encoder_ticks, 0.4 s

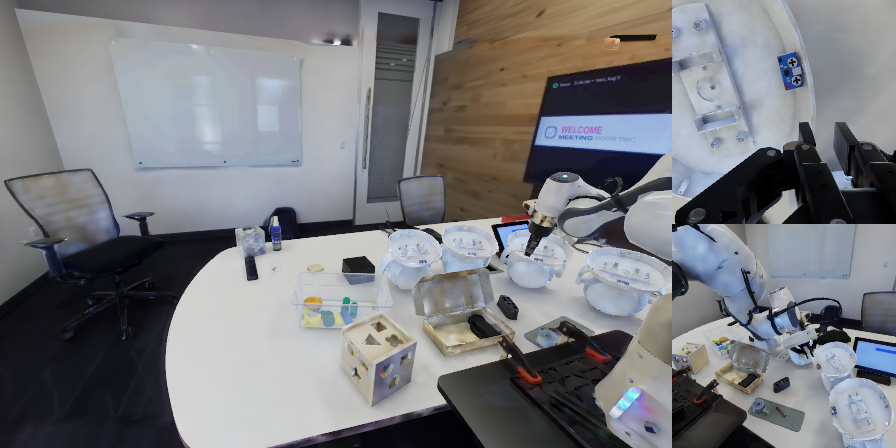R joints -90 54 55 -114 -93 145 -5, 539 -385 208, 30 -28 -91, -43 82 -39, 21. Camera -150 634 655, 89 -29 -35, -29 -96 3
1022,2663,2675,753,990,3702,1988,21

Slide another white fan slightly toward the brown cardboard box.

1026,2673,2672,763,984,3688,1968,20
